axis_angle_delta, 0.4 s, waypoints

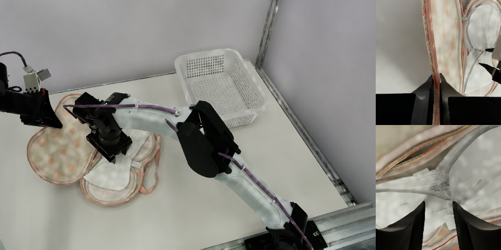R 365 88 39, 30 22 -93, 59 -81 0, 40. L 466 238 127, 30 -58 -76, -48 -78 40, 5. Camera -122 -15 724, 62 -16 -77, -26 -97 0

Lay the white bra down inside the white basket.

right position: 0.4 -0.4 -0.9; rotation: -0.72 0.63 0.28 0.7; gripper: 4.0
left position: -0.1 0.2 0.1; rotation: 0.61 0.14 0.78 0.9; gripper: 0.0
